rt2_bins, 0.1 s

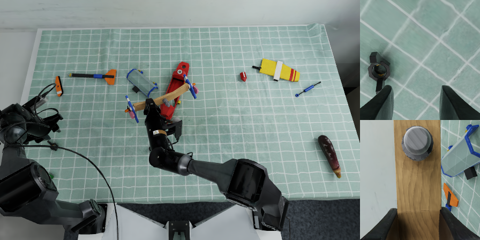R 355 95 163, 93 23 -30, -32 2 -95, 30. L 282 455 92, 11 -1 -99, 61 -79 7, 35. Camera 6 0 928, 36 -1 -93, -2 -100 0

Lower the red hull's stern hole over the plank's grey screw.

0 128 128 128 128 128 128 213 124 133 124 128 132 129 168
